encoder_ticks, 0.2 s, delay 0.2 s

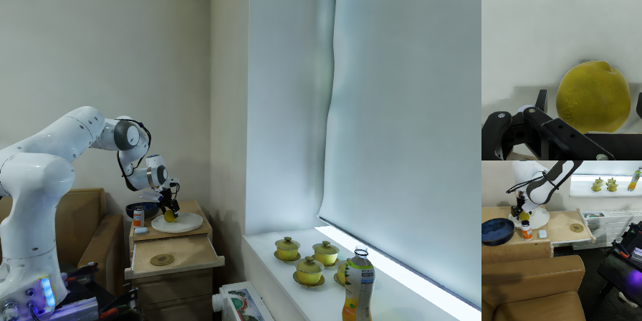R joints 25 60 4 -76 -21 148 39, 704 358 74, 26 0 -96, -3 100 -1, 85. Camera -204 -847 558, 77 62 -13, 62 -78 -1
2329,2727,2093,1189,1811,3727,2494,85

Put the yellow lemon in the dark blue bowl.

2326,2729,2095,1193,1815,3725,2495,32
